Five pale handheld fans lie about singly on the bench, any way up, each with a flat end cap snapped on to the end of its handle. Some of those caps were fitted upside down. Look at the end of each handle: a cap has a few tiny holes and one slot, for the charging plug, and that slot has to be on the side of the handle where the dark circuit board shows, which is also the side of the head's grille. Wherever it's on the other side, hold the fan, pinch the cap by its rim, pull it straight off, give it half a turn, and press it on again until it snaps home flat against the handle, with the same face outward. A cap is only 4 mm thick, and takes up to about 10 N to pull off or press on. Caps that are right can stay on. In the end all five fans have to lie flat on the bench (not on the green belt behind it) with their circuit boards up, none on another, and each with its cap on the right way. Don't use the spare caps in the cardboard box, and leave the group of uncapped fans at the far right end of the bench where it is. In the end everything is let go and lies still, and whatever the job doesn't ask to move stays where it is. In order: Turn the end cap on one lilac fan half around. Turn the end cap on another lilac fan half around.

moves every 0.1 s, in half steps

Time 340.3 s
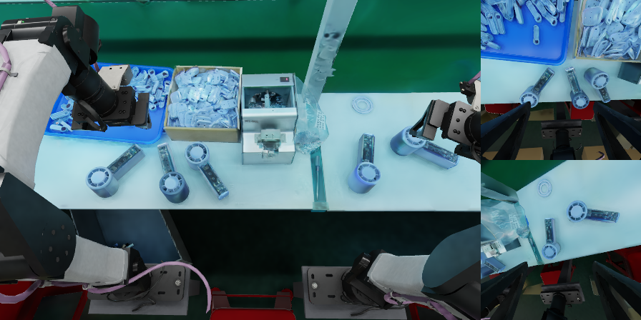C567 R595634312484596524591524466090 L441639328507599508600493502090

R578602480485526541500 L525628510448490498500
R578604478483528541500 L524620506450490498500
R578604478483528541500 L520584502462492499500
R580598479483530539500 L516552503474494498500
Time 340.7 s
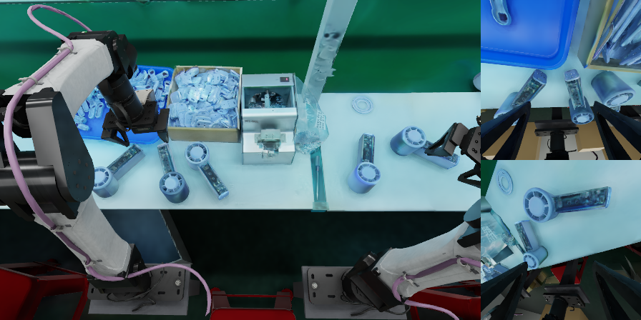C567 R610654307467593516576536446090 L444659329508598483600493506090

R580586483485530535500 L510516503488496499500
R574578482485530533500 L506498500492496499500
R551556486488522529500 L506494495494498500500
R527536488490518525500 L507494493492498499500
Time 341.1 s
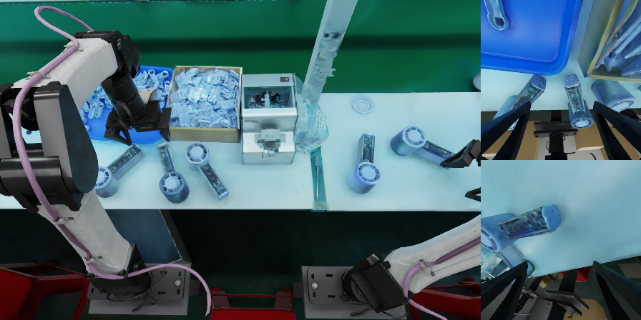C567 R624668305459590515564540434090 L445661331508598482600493507090

R501510492494510520500 L507496489492498499500
R485494493497508518500 L505496488492498499500
R478490494497506516500 L505498488490498499500
R478490494497506516500 L503498488492500499500
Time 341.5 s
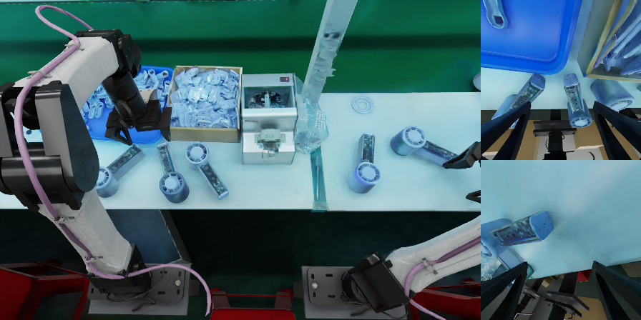C567 R625670305458589515562540432090 L445661331508598481599494508090

R480490494497504516500 L503498490494500498500
R480490494497504516500 L503498492
R483494493497504514500 L502498494
R485498493497502510500
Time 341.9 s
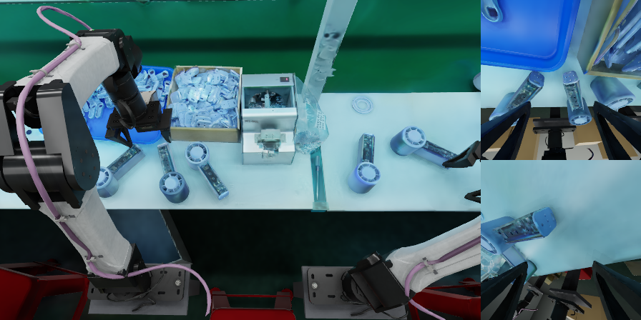C567 R624669304454588515559542431090 L445660329508597479599493508090

R488500495498502506500
R494500498
R496502498
hold
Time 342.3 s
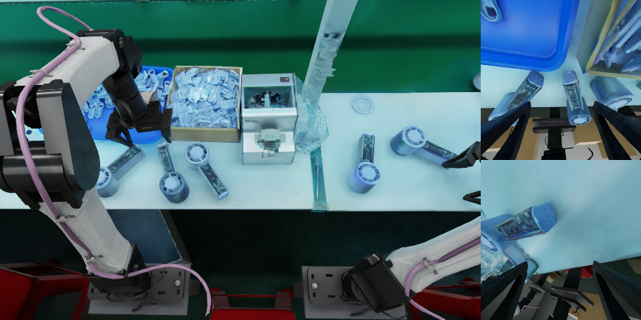C567 R623668304453587515558543430090 L445660329509597479599493509090

hold
hold
R495498508504480496467 L515490491510516503500
R495494516511458491467 L532478481522532504500
R494486530520424482482 L559462467542562507500
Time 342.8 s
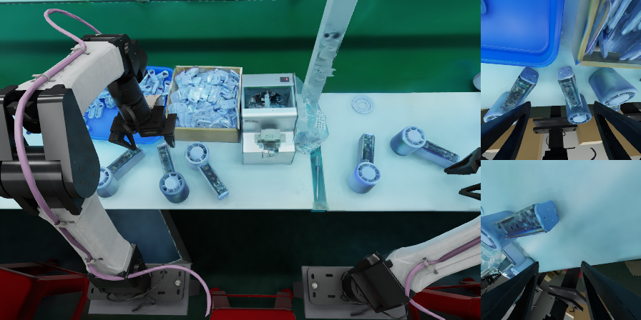C567 R622668304452587513563544436058 L449660325507598480600493500090

R495478542526398474500 L577446466559584509500
R494474548531380468500 L585448471571596512500
R494474544533372467500 L584460479575598512500
R495476538531368466500 L584478485575598512500
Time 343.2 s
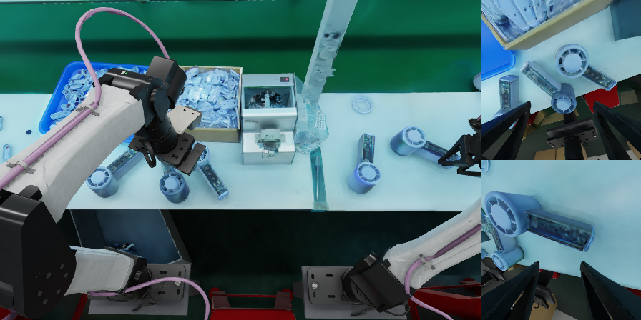C567 R621665313459591503590541486057 L465652313502600508587502450090

R499474538533368465500 L585484489577598512500
R503468542533366463500 L589488493579596511500
R504464547537366461500 L595488498582596509500
R510456551540368459500 L600492500582594507500
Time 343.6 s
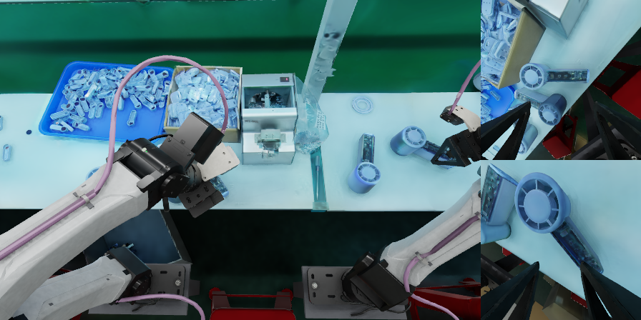C567 R618665320469595495583529547057 L478654303511593536547526416090

R516450553541374459500 L606494499584594505500
R516452544535398465500 L606500499582590501500
R517460536529420470500 L606500501579586496500
R518468526520448476500 L589488513567564491500
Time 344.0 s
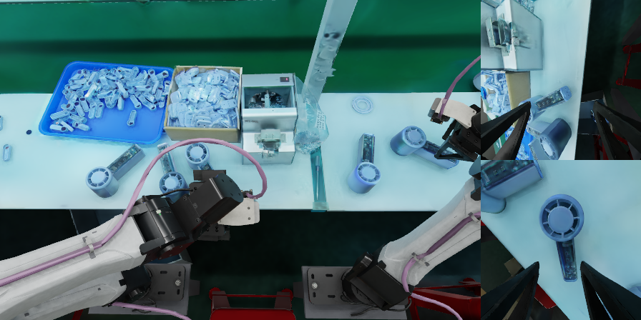C567 R617661326480598498555512583057 L490662295530581550499552415090

R516472519516468479500 L579474521555546487500
R515472515511480483500 L560458529542524483500
R511472513509486485500 L544458530532510483500
R509474511507490487500 L530464527521502486500
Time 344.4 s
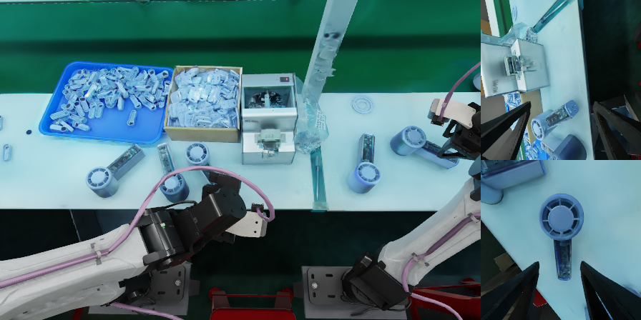C567 R618661327483599500548509587057 L497661296540573556488564424090

R509474511507492487500 L520474522517500489500
R507476511507494489500 L517478517513500489500
R505484506505496492500 L515480515513498491500
R504496502 L513482513509498491500
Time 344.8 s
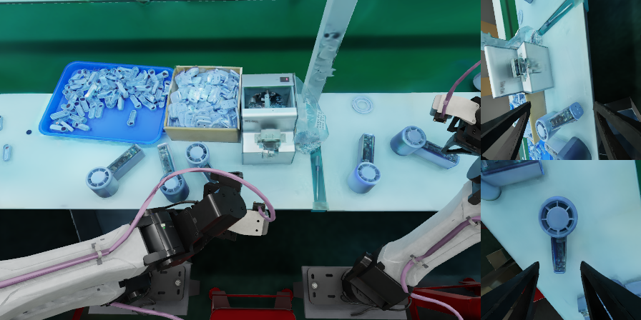C567 R619657328488599503546503589057 L498659297542570558489567427090

R502502500 L511484511507498493500
R502504500 L507490507504498494500
L504494504
hold
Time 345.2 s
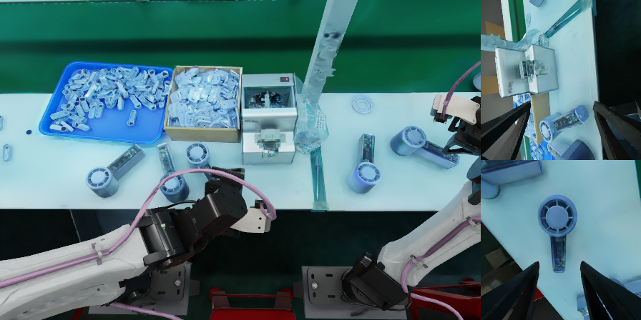C567 R619657328489599503546503589057 L499658298543567561491570429090

hold
L498504498
L498504498
L498504498
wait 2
R500530498
R500556494
